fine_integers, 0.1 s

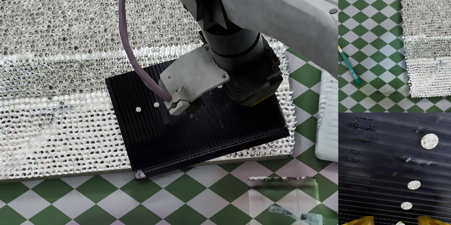R 330 -82 45, 8 -22 -97, 89 46 -3, 29. L 267 279 318, 46 2 -89, 2 -100 -1, 94. Camera 8 5 718, 38 1 -93, 0 -100 -1
32971,-8224,4464,15289,25274,-2195,2870,26658,27854,31801,-30410,-332,-7369,9400

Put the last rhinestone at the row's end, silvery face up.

33943,-7580,7171,15124,25383,-1941,3043,26662,27849,31811,-30410,-331,-7371,9400
